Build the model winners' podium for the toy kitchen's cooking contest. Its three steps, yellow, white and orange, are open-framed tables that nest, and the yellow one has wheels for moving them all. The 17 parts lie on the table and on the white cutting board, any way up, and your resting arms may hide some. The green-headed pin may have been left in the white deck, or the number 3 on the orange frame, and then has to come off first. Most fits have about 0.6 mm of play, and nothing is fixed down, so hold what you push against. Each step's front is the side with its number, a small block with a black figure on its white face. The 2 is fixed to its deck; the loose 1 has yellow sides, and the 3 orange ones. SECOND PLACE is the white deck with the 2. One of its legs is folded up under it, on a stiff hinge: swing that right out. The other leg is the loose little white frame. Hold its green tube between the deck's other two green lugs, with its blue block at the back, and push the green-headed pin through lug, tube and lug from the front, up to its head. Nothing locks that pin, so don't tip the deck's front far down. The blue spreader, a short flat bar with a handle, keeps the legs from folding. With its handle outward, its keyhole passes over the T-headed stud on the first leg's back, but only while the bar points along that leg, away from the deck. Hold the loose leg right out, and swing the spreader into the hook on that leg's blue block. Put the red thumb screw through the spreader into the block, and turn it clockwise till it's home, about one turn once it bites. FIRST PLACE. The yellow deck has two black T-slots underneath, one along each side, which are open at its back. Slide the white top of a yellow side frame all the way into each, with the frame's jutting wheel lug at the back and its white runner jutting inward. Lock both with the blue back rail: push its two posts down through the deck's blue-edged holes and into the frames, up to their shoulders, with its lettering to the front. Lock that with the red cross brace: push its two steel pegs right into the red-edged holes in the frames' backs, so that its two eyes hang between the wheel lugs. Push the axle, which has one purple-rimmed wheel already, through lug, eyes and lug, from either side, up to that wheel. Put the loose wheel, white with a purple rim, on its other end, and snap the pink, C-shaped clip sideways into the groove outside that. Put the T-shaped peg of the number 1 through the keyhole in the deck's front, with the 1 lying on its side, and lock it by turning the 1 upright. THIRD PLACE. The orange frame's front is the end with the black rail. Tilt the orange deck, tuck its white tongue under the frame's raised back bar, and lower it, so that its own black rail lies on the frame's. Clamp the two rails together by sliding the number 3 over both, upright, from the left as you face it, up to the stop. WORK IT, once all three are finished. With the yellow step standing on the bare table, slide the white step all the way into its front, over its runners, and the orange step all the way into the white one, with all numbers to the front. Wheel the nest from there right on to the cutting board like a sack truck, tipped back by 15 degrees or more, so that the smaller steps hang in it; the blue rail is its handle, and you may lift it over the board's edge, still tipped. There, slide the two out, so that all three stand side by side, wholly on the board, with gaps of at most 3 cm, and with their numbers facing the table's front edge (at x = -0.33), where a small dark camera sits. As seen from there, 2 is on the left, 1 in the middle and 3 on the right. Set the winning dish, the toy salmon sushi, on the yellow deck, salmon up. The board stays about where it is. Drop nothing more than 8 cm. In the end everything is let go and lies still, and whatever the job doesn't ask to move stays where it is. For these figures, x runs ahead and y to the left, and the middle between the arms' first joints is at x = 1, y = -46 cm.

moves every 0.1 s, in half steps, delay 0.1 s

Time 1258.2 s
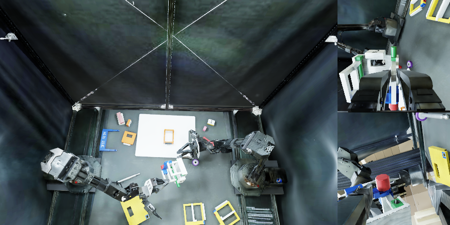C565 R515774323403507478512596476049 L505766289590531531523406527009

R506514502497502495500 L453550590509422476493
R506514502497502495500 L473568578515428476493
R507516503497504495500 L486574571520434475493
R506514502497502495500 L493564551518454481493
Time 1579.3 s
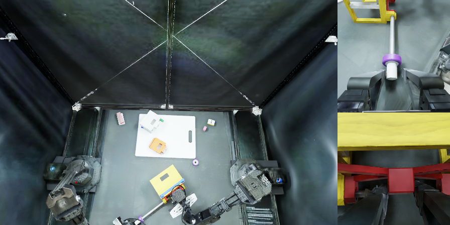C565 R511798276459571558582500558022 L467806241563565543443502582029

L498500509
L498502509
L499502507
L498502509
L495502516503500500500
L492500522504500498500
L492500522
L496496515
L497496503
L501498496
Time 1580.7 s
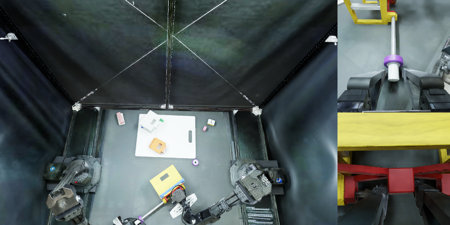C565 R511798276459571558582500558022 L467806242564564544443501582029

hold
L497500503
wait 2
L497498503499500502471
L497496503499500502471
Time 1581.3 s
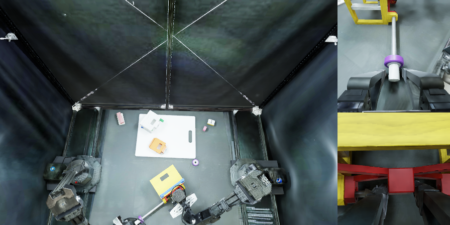C565 R511798276459571558582500558022 L467806242564563544443501582029

L496496502499500502483
L496498502499500502482
L497496500497500500482
L497498503
L499496502
L496498502
L496496502
L499496502
L499496502
L497498503
L496498502
L497496503
L497496500
L498498509
L497496516500498503490
L507492511497498500490
L516486503
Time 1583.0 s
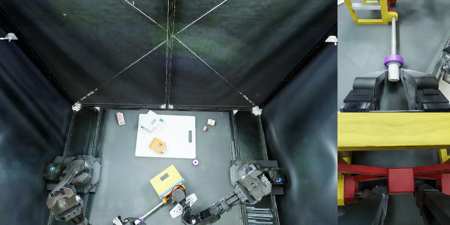C565 R511798276459571558582500558022 L467806242564564544443501582019

L519490515
L519496528500498500490
L525496533
L533494539
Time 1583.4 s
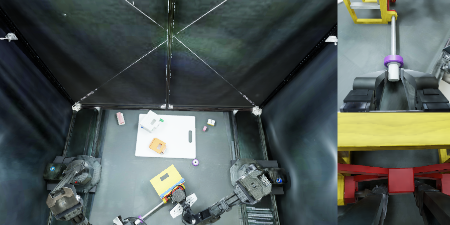C565 R512798276459571558582500558022 L467806242563565543443501582019

L540494543
L546494548
L550494553504494501490
R495500496 L555494560506494499490
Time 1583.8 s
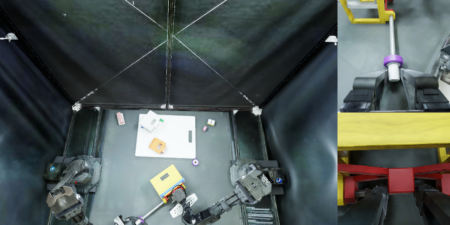C565 R512798276460571558582500557022 L468806242564565541445502583019

R497500497 L558494565506492499490
L539498547501494498490
R499498492 L526502521
R501500493 L528502513
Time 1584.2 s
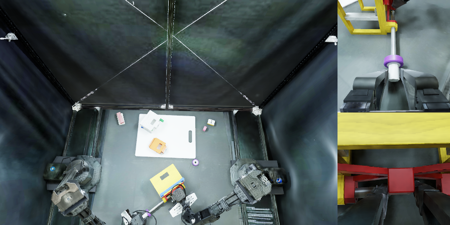C565 R511798277460571558582500557022 L477805250563564544442501582019

R498500493 L525502510
R501500493 L522500510
R501500493 L513498506
R499498492 L507500503
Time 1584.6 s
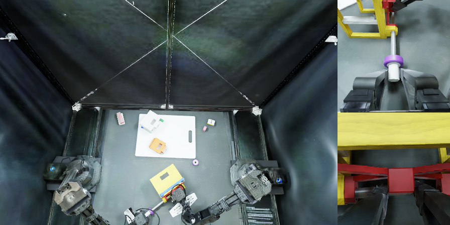C565 R511798277460571558582500557022 L480806252562564544442501581019

R501500493 L503498500
R501500493 L498500499
R501500493
R501500493
R501500493
R501500493
R499498492
R501500493
R499500494
R499500494
R499500494
R498500496
R499500494
R501500496
hold
R499500494
R501500496
R498500496
R501500496
R501500496 L506498502
L509500505
R501500496 L515500507
R499500494 L518498509
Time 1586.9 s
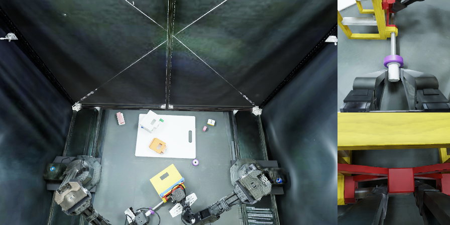C565 R511798277460571558582500557022 L481806252563564544442501581019

R499500494 L517500511
R501500496 L518500512
L520498511
L520500511
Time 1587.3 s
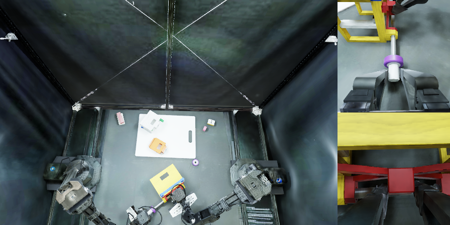C565 R511798277460571558582500557022 L483806254563564544442501582019

R498500496 L524500515
R498498496 L527498517
L532498521
L534498522
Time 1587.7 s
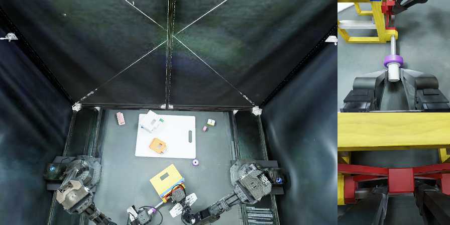C565 R511798277460571558582499557022 L483806254563565543443500582019

R498500496 L535496523
R498500496 L535498523
R497500495 L534496522
L520498511
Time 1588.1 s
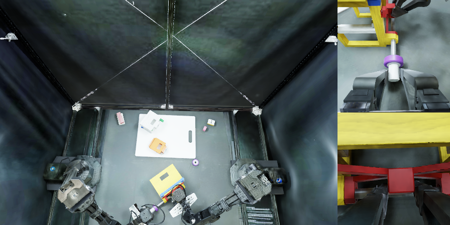C565 R511798276460571558582500557022 L486806256563565543443500582019

L509500505
L507498503
L506500505
L507498503
L507498503
L507498503
L507498503
L507498503
L507498503
L507498503
L507498503
L507498503
L507498503
L506500505
L506500505
R502500504 L509500505
R502498507 L509500508498496499490
R500498510 L509500508
R498498512500498500490 L508500506
R500500513 L506500505
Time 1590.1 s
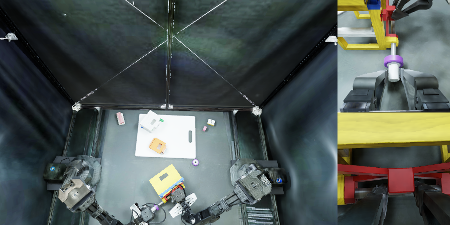C565 R511798276459571558582500558022 L487806257563565543443501582019

R500498513 L508498506
R501498514 L511500506
R501498511 L512500507
R503500513 L518500512
R503498513 L521500515
R501498511 L525500517
